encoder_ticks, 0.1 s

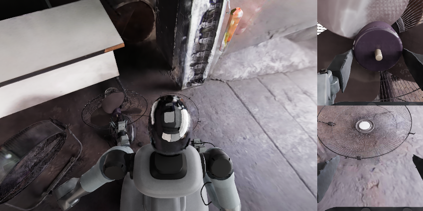R joints -112 72 27 123 12 -14 3, 286 -205 267, 79 13 -60, 15 -99 -3, 92. L joints 88 -41 -1 -122 -16 -6 -63, 402 317 439, 95 30 -7, 27 -93 -27, 65. Camera -190 41 1591, 50 -1 -87, -1 -100 0
779,2866,2356,3443,2190,1884,2086,92,3046,1580,2038,665,1866,1985,1334,65

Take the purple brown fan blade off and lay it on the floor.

779,2866,2356,3443,2190,1884,2086,92,3046,1581,2037,665,1866,1984,1334,24
